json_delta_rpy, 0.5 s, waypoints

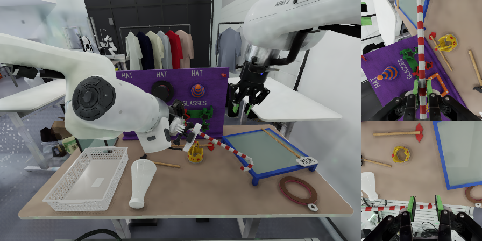R 463 -226 299, 8 16 -98, 3 -99 -16, 35. L 404 0 285, 74 -36 -57, -37 49 -79, 12. Camera -74 -17 558, 88 2 -48, 1 -100 -4

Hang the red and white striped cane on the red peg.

{"right": {"position": {"x": 15.4, "y": 44.0, "z": 6.4}, "rotation": {"roll": 1.2, "pitch": 2.7, "yaw": -8.2}}, "left": {"position": {"x": -29.5, "y": 36.9, "z": -40.8}, "rotation": {"roll": -12.5, "pitch": 11.9, "yaw": 12.2}, "grip": 0.00}}
